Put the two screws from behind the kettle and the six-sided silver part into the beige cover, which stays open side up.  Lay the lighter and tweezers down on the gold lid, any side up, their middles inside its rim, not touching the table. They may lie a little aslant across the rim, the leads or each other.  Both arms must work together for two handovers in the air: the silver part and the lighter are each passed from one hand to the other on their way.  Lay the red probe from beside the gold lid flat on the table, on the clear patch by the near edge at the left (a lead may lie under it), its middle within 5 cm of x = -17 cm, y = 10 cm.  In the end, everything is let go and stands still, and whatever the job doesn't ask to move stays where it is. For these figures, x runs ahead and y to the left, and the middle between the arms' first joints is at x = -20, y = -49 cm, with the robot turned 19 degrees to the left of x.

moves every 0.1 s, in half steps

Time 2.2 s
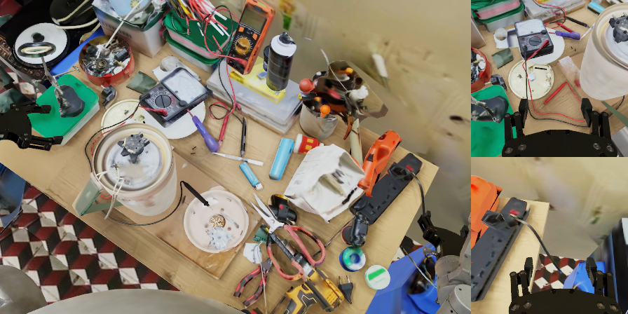C565 R610715308534558574591500459070e549676191 L409683350571560538547501412070e373640247

L513520516493486503460
L527540530486474508460
L540550531484472509471
L541550533484472509491e505510517
L528530521491482504500e501504514
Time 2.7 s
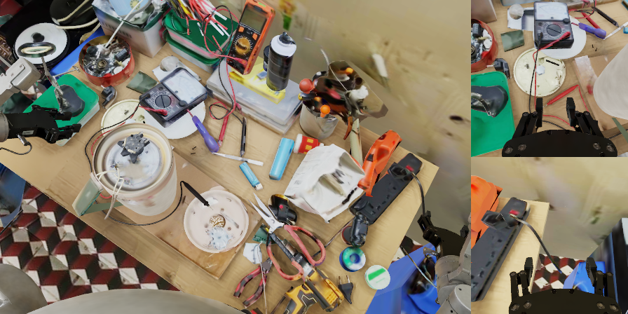C565 R610715308534558574591500459070e549676191 L415693357557569545566494425031e374642249

L530530521491484504500
L531546531486476508500
L536534525491484506500
L538530526493484505500
L535544529488478507500
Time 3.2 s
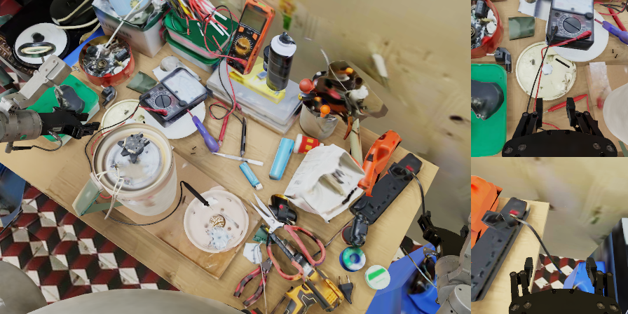C565 R610715308534558574591500459070e549676191 L421704363543577547579493439031e378647255

L537536524489482504500
L537536528489484504500
L538548530488480507500
L539544528490482506500
L542544529488478507500
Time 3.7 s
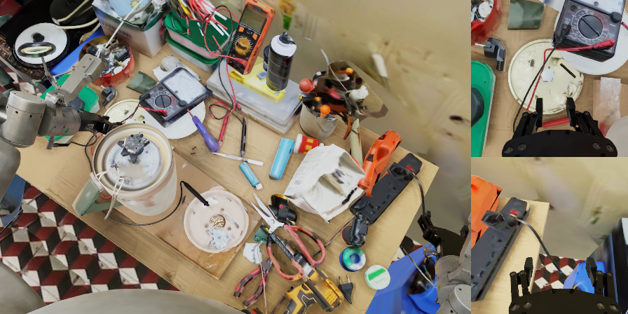C565 R610715308534558574591500459070e549676191 L428716369529585544589493455031e387657265

L539548532484474509500
L537526524490484502500e549528541
L527514524488482503500e527504547
L511522523482474509500
L514514525480470510500
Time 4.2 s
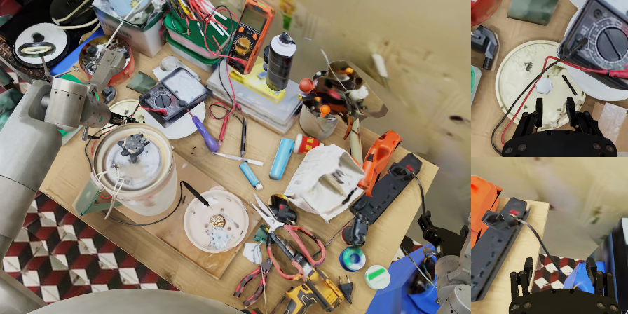C565 R610715308534558574591500459070e549676191 L434724374515592536597493476031e398662277

L503504523480470510500
L496498523480470508500e528484564
L495496521480470508500
L496504517485476506500
L509514512490484502500
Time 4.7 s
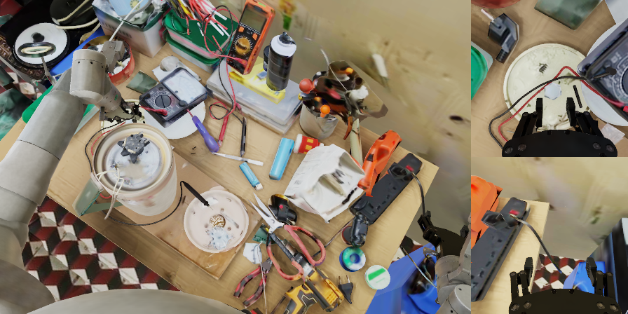C565 R610715308534558574591500459070e549676191 L433726377501598522600499501031e406660289

L504518505492488501500e502482527
L506512504496490500500e488474524
L490508506498494505500
L495508504
L501510502e488482513
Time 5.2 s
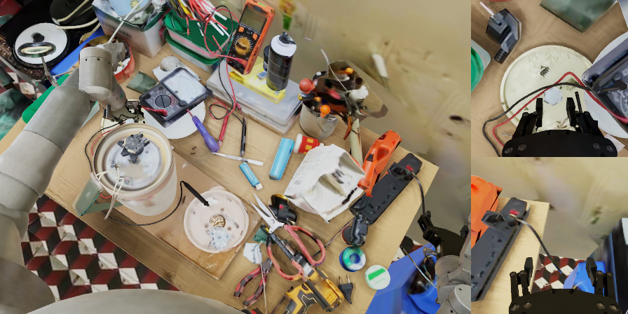C565 R610715308534558574591500459070e549676191 L434729378499598518600499508031e406657293

L502512499498498501500e484476515
L492508501
L495502504
hold
hold
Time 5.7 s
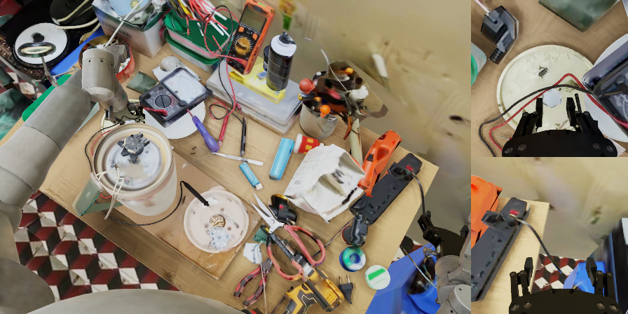C565 R610715308534558574591500459070e549676191 L433731378499598517600500508031e404655295

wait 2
L497504499500498500500
L497510497
L499510496500498500500
L498512494498496501500e486484508
L500514494e485480510
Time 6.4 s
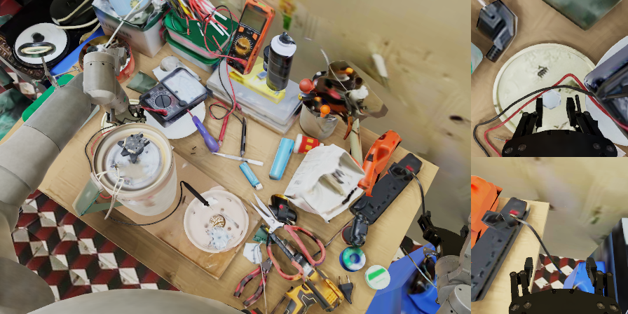C565 R610715308534558574591500459070e549676191 L433733377499599517599500511031e403654296

L493504498
L497504499
L500506500
L500504500
Le495492504
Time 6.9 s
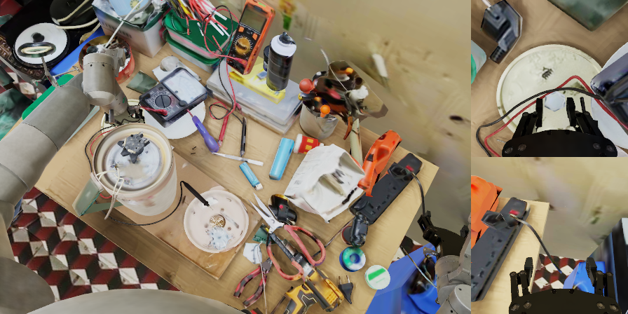C565 R610715308534558574591500459070e549676191 L433734377498599517599500511031e402652296

Le495492504
hold
hold
hold
L502500499500500500483
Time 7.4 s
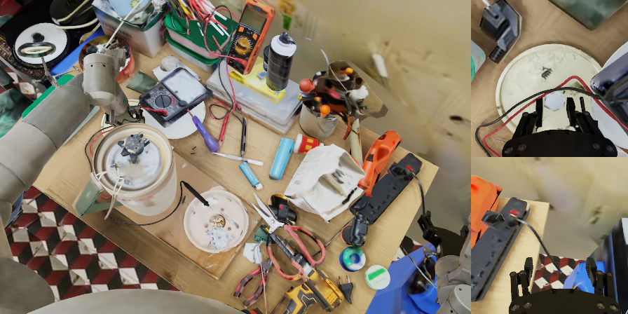C565 R610715308534558574591500459070e549676191 L433734377498599517599500511028e402651297

L502500499500500500483
L500500500500500500489
L500500500500500500492
L500500500500500500492
L500500500500500500492
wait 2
L501490502
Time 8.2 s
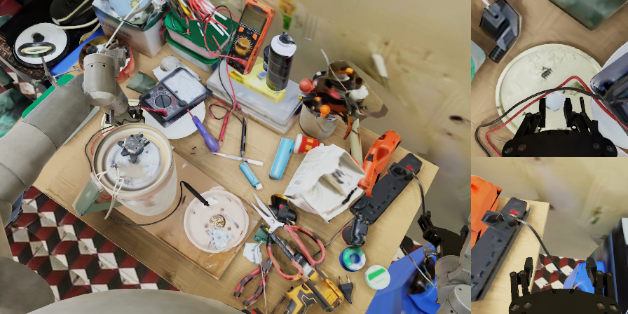C565 R610715308534558574591500459070e549676191 L433734377498599517599501511023e402651297

L501482502
L501464502
L501450502
L498468501e480476504
L498490501e487482505
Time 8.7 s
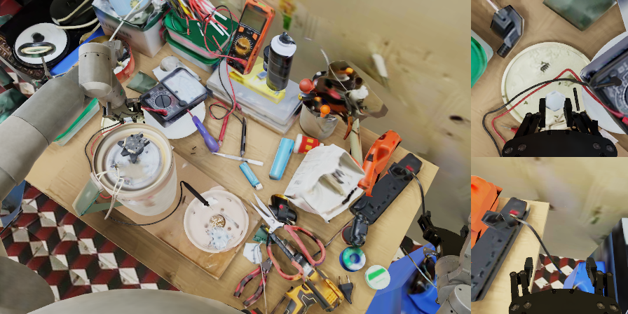C565 R610715308534558574591500459070e549676191 L433726377498599517599500511023e399648297

L496498500
hold
hold
hold
hold
R490472497504496500472 L512472497498504490490
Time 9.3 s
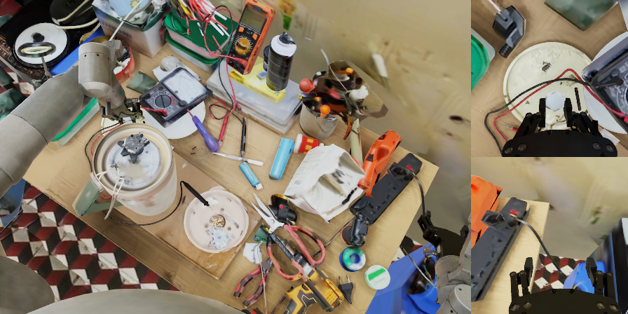C565 R610714308533557575592500460066e548676190 L434725377500599516599499510023e398647298

R481444497509492501472 L523442493497510482490
R460426497516488502481 L538424492497516477490
R441422498521484505500 L554426483496518474490e468452506
R433440499521482505500 L558438483496518474490e473456508
R438458501521482505500 L549448487498516479490
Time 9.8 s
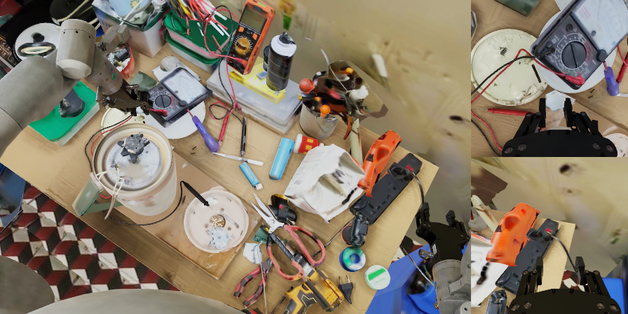C565 R597698309521545587596508473042e546676183 L446709373523597511597477497023e392638299

R442472501519486503500 L549460487499514481490
R442476501517486504500 L550460485498514479490
R433478505519484503500 L554456483497514477490
R438480505517484504500 L550460485498512479490e492474507
R435482504517484504500 L550460480498512479490e488468507
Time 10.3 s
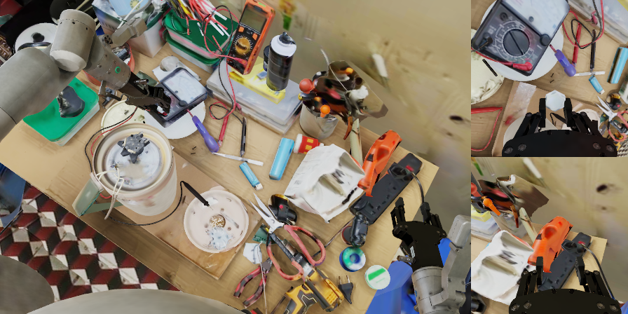C565 R583691310508530595598514488042e542676177 L460699368542590505590459487023e390635299

R434476507519484503500 L546456475496512480490
R433480505517484506500 L548458474496512480490
R438478505517486506500 L547460473496512480490
R437474504519486503500 L548454470497512477490e490476502
R435474504519484503500 L548456468496510478490e488470503
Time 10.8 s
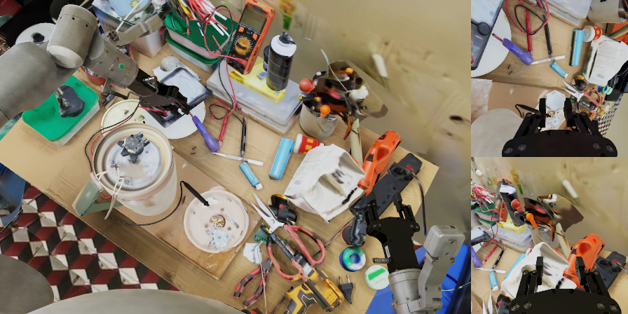C565 R567684312494514599598517504042e538676174 L472688361559580496578441480023e389631300

R437472504517484504500 L539458467496510480490
R438470505517484504500 L544456463496510478490
R435468504519484505500 L542458460494510479490
R460482503510492504500 L525476475495506487490e492476501
R449474503512488504500e505498496 L532466466495506483490e489470500
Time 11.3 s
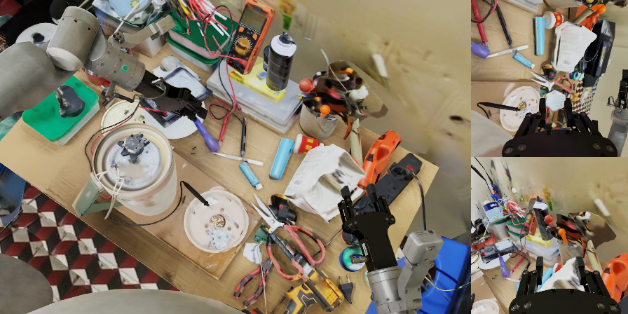C565 R554677313482499598597519518042e536676174 L482678352572568488565427478023e387628300

R426452504523482504500e507500502 L547444449494510474490
R409442504527476504500 L560434433489516468490
R411440503528476506500 L557442432486516469490
R428446503526480505500 L551450439485516474490e507500508
R442458501521482505500 L545458446487516477490e509498512
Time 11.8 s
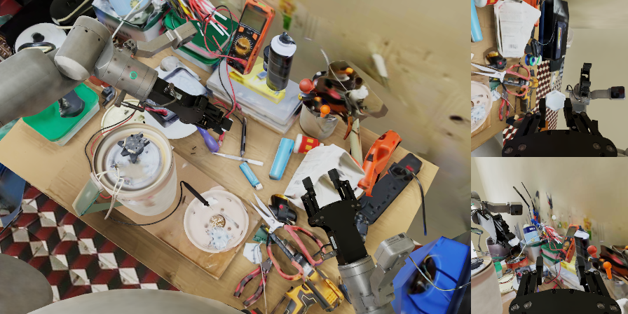C565 R534663313465477591591516539042e536677177 L496664337584546472542411480023e387627300

R455466501517486504500e515502516 L534466461491512482490
R459470499519484503500e521502515 L538464459491514482490
R459474495520482503500 L540464450488516481490
R471480497518486502500 L535466458490514480490e516504513
R479486491521484505500 L533468459491514482490e517502515
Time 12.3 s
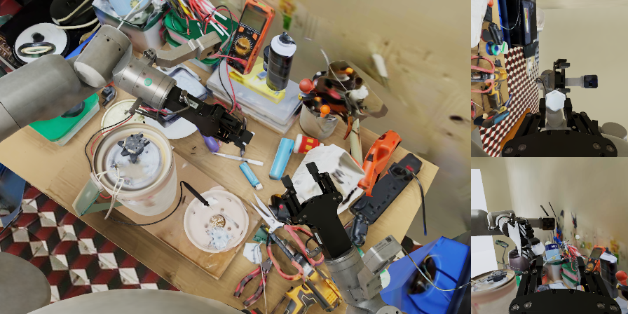C565 R525656312454461579584511554042e539677182 L504655327586529458524404484023e390629302

R486490486524480506500 L533470463490514485490
R493498494514488503500e529498523 L524476473493510488490
R493496498515488500500e531498529 L520484479494508491490
R490496496518484502500 L519480477494508490490
R494494500516486502500 L517484478494508491490
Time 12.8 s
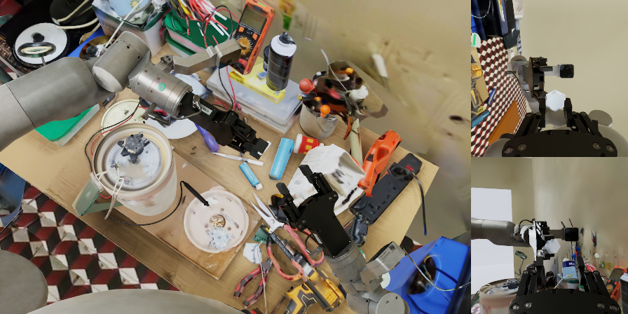C565 R523655309445447565575503566042e544677189 L510649320585517449513401489023e393629305

R490490506512490502500 L515488483495508493490
R487488510509494501500e526494526 L514490486495506493490
R487486510507494502500e530492521 L511490489498504494490
R490494506504494499500 L509492490499504496490
R491494506 L507494491497504497490e506486510
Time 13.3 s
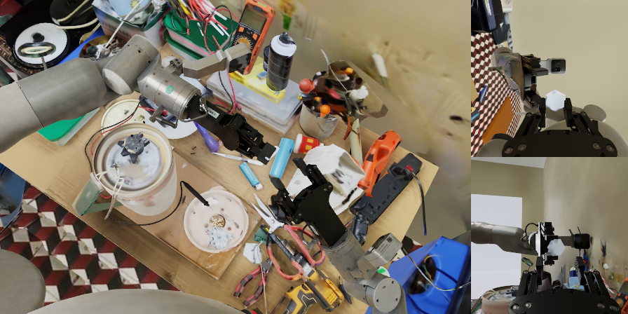C565 R520652311442443559572500570042e548676195 L513647316583511445508401492023e396629307

R493492505503498501500 L507494491497504497490e506484510
R491492506e519494510 L505496496499502498490
R492492507e523494510 L506494498500502496490
R493496505501498497500 L507496495
R497496503 L505498496e505490507
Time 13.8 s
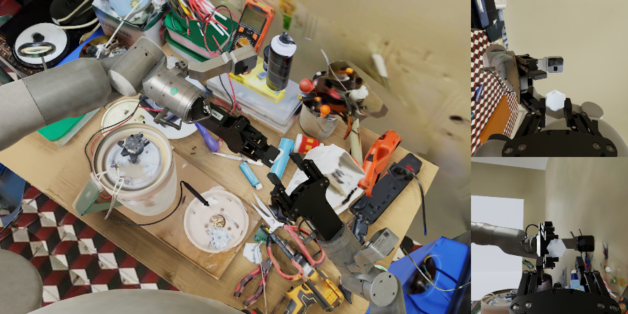C565 R519651312442442557571499571042e550675196 L514646315582508443505400493023e397627308

Le502488506
hold
hold
hold
hold
R502494493
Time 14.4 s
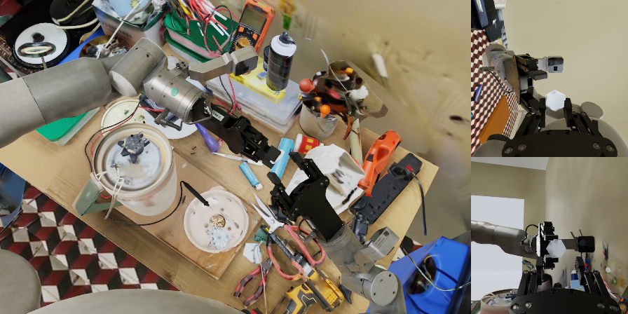C565 R519650312442442557571499571042e551675197 L514646315582508443505400493023e397626309

R502486488
R497484497
R488484509
R484486515
R484484513
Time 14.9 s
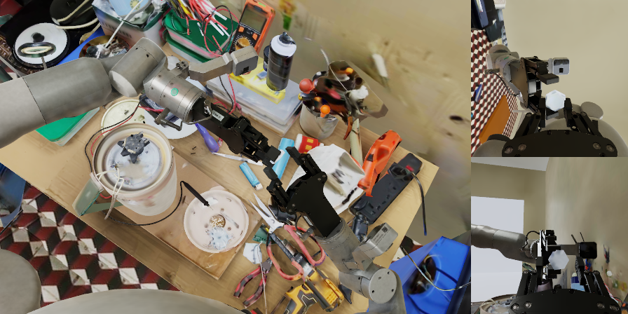C565 R517646313442442557571499571042e551675197 L514646315582508443505400493023e397626309

R487488511
R489490511e511496511
R494494507e514496507
hold
hold
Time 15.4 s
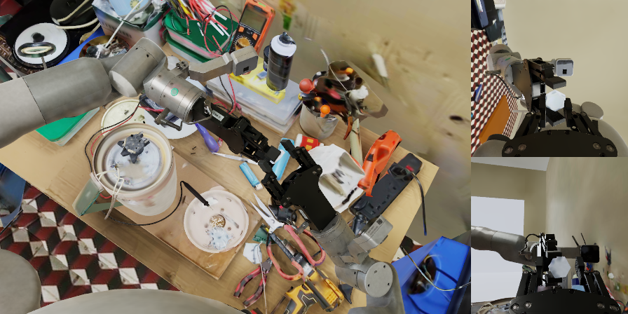C565 R515645315442442557571499571042e552675198 L514646315582508443505400493023e397626309

hold
hold
R500500500500500500476
R500500500500500500476
R500500500500500500483
R502500499500500500494
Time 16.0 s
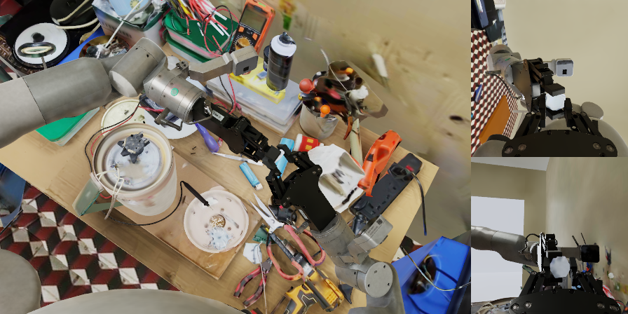C565 R515645315442442557571499571024e552675198 L514646315582508443505400493023e397626309

R502500499500500500494
R500500500500500500494
R500500500500500500504
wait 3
R502500499 L498500501498502501514
L498500501498502501510
R519504484491502495500 L484502519504502505507
R536506466483502490500 L467506537510502509500
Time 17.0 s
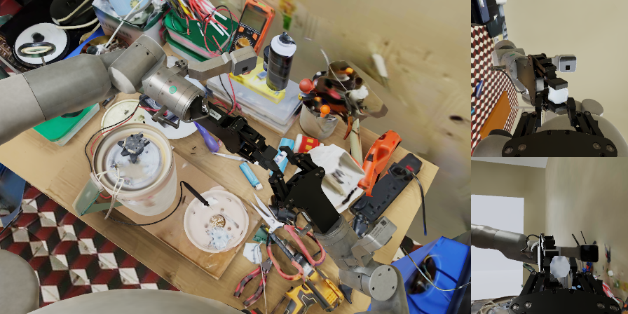C565 R517645313441445559571500571024e554674195 L512647316580510441507401492032e397624310

R529510471476502488500 L469530540518500512500
R510510487473502491500 L478554530523500515500
R498506494476502493500 L487556516518500512500
R499506496476502493500 L490560513516502513500
R499506498476502493500 L489566511519502514500e507494508
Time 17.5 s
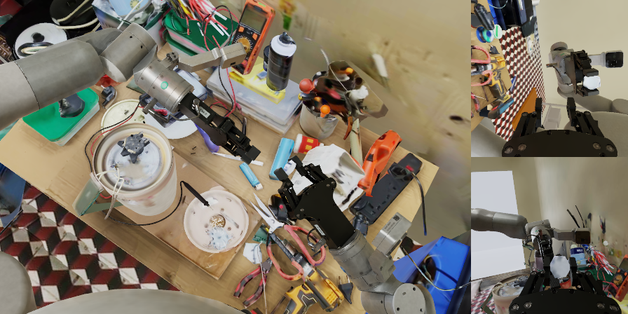C565 R519647311439465571572511568024e561672185 L506660322577531444519405475032e397620311

R497504499477502492500 L491562510517502510500e507492508
R497506499476502493500 L487560516516504513500
R496506501474502493500 L484562526515504516500
R498504501476500494500 L487558522515504516500
R494506502477500492500 L485558523513504516500
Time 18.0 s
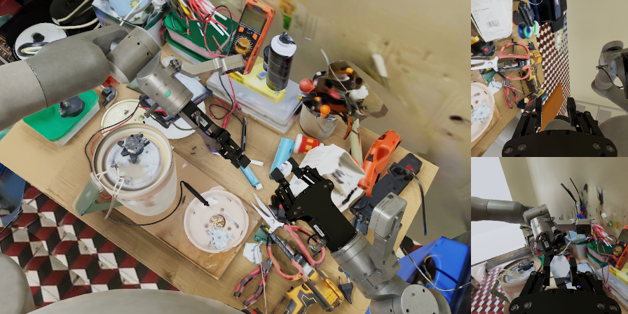C565 R518649311438486577574522564024e566670182 L502676326570548447530413461032e400619313

R495512504477502490500 L481560529514506518500
R493510503477502492500 L483554528513504516500e524490516
R488520503477502492500 L484552530511504517500e526488518
R484528504477500490500 L480556536512506519500
R484528504477500490500 L483552533511506517500
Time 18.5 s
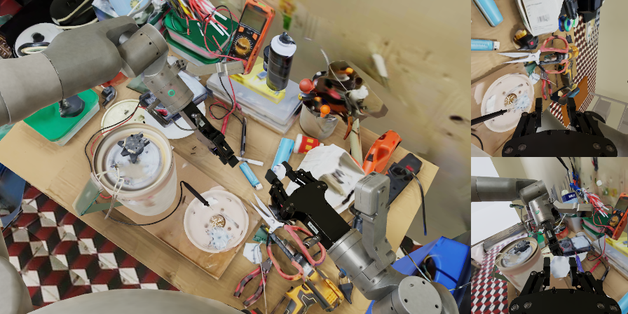C565 R516655312439508579577529556024e568668184 L496691334558564450542424450032e406619316

R483530505478502489500 L482552531511506517500
R479540506476502488500 L477556535512506519500
R479540506478500489500 L481550533511506517500
R475544508480500488500 L481548533511506517500e539486517
R473560508478500487500 L479550534512506519500e543486517
